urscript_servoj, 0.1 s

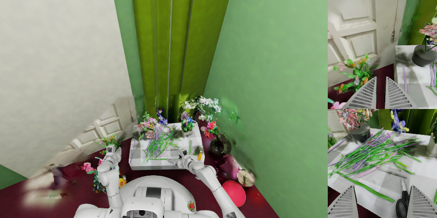R joints -57 -46 -13 -123 51 -55 -5, 490 -132 71, 55 40 -74, 50 -86 -10, 119. L joints 66 -20 -7 -140 51 67 -43, 495 297 141, 74 7 -67, 9 -100 0, 17. Camera -58 -68 1353, 62 3 -79, 5 -100 1
servoj([-0.9986, -0.7990, -0.2292, -2.1503, 0.8924, -0.9680, -0.0827]) # right
rq_move(3) # right
servoj([1.1535, -0.3473, -0.1248, -2.4470, 0.8850, 1.1716, -0.7420]) # left
rq_move(218) # left

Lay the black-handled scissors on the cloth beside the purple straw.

servoj([-0.9161, -0.8930, -0.2905, -2.0803, 0.8706, -0.9597, -0.0511]) # right
rq_move(216) # left
